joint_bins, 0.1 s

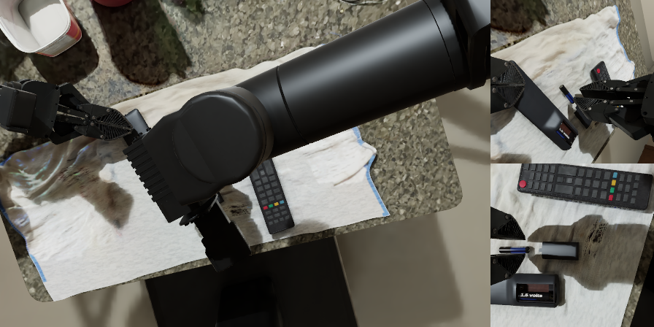R joints -80 -29 112 -120 31 -8 71, 247 -6 41, 3 1 -100, -29 96 0, 18. L joints -59 49 -94 -82 26 -18 -59, 328 88 29, -34 -69 -63, -89 46 -2, 2. Camera 254 -94 717, -4 1 -100, -23 -97 0

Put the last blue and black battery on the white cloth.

131 137 124 127 121 146 141 86 128 128 128 128 128 128 128 5
